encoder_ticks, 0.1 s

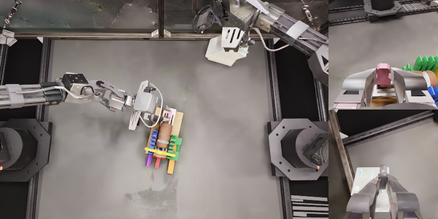R joints -47 26 -13 -16 102 -25, 320 -264 155, -13 -47 -87, -95 31 -3, 10. L joints 24 16 32 74 -36 -47, 104 -21 110, -20 -86 -48, -97 24 -2, 20. Camera -3 0 769, 18 -2 -98, 0 -100 2
1514,2344,1898,1866,3212,1763,10,2324,2226,2416,2893,1643,1515,20

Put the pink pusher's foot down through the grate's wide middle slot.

1514,2344,1898,1866,3212,1763,0,2327,2240,2421,2897,1644,1514,0
